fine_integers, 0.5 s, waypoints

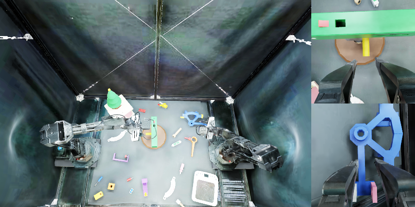R 204 -320 65, 52 49 -70, 82 -4 58, 26. L 104 75 178, 4 -52 -86, -100 -4 -1, 29. Camera -217 19 1256, 44 -1 -90, 1 -100 2
20424,-32017,6459,18690,21317,11824,2619,10388,7465,17757,19635,-18843,5607,2916

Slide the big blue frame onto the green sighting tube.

19835,-32184,6004,18917,21379,11685,2526,10388,7455,17761,19642,-18830,5607,3002
